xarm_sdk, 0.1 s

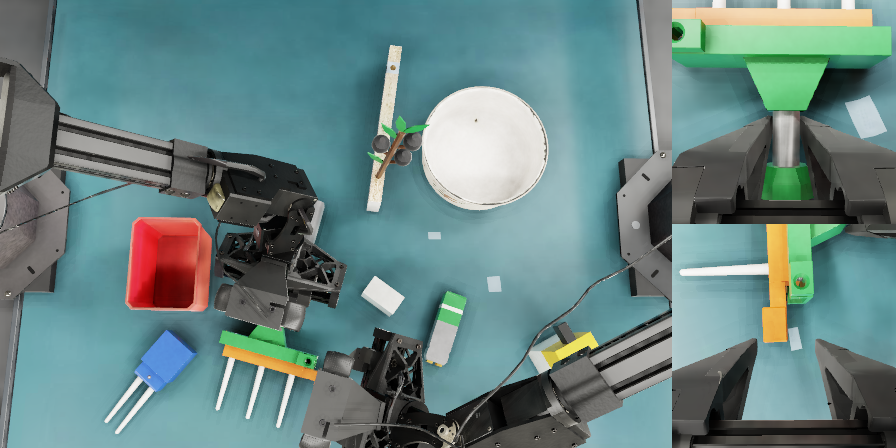R -202 2 61, 21 52 -83, 95 -29 6, 38. L -110 84 22, -52 15 -84, 26 97 1, 15. Camera -158 7 791, 20 0 -98, 1 -100 0
right.set_servo_cartesian([-201.8, 1.7, 61.2, 176.2, -34.1, 75.1])
right.set_gripper_position(505)
left.set_servo_cartesian([-109.7, 84.3, 22.0, 179.1, -32.8, 165.6])
left.set_gripper_position(208)

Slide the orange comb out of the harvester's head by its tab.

right.set_servo_cartesian([-202.4, 15.6, 64.3, 176.8, -38.3, 75.8])
right.set_gripper_position(517)
left.set_servo_cartesian([-109.7, 84.3, 22.0, 179.1, -32.7, 165.5])
left.set_gripper_position(69)
